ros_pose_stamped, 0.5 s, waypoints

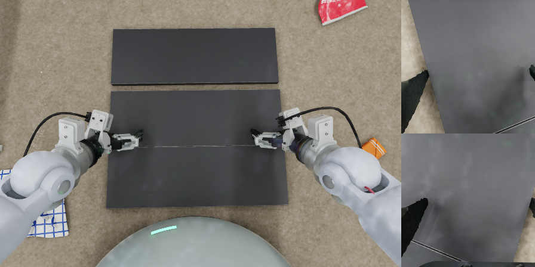R 417 -251 14, 51 25 -82, 23 -96 -15, 101. L 448 148 14, 47 -32 -83, -36 -92 15, 101. Camera 287 -38 732, 17 -3 -99, -9 -100 2
right_pose: {position: {x: 0.4166, y: -0.2510, z: 0.0135}, orientation: {x: -0.951, y: -0.089, z: -0.278, w: 0.106}}
right_gripper: {position: 0.1010}
left_pose: {position: {x: 0.4475, y: 0.1476, z: 0.0142}, orientation: {x: 0.942, y: -0.157, z: 0.269, w: 0.123}}
left_gripper: {position: 0.1010}

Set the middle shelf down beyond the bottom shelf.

right_pose: {position: {x: 0.4197, y: -0.2643, z: 0.0335}, orientation: {x: -0.950, y: -0.091, z: -0.277, w: 0.115}}
left_pose: {position: {x: 0.4504, y: 0.1590, z: 0.0335}, orientation: {x: 0.940, y: -0.160, z: 0.268, w: 0.135}}
